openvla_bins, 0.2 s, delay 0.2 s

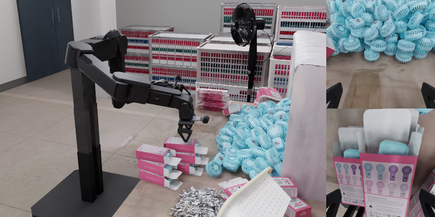R 116 124 1659, 6 87 49, -20 49 -85, 98. L 141 -70 2074, 88 44 -17, -34 34 -88, 99. Camera 866, 0 -94 -34

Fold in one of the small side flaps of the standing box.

129 134 131 128 128 127 255 128 128 128 128 128 128 252
